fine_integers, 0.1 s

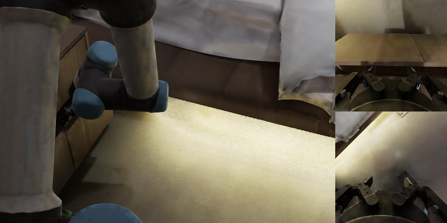R 329 -247 554, 0 0 -100, -67 -74 0, 85. L 475 649 167, 0 50 -87, -100 -1 0, 85. Camera -233 75 965, 69 26 -67, 35 -94 0
32902,-24698,55360,29325,-11251,12,8492,47479,64933,16712,-19309,19203,5180,8494

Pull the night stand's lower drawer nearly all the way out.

32898,-24697,55350,29325,-11251,10,8492,47471,61884,16122,-19313,19231,5184,8494
